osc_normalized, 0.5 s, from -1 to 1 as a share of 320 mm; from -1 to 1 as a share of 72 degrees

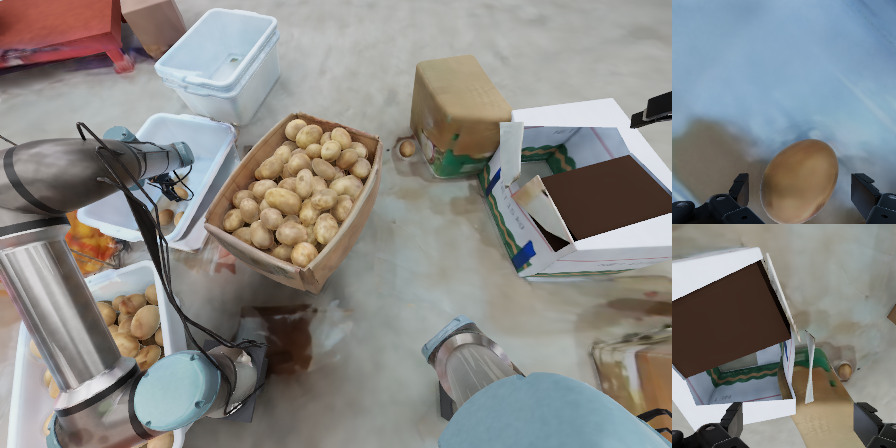R 461 -451 604, 47 2 -88, 1 100 3, 88. L 596 751 48, 0 0 -100, -82 -58 0, 83. Camera 82 17 933, 44 8 -90, 11 -99 -4

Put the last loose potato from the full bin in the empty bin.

[0.001, 0.013, -0.003, 0.000, 0.000, 0.000, -1.00, 0.000, -0.001, 0.022, 0.000, 0.000, 0.000, -0.89]
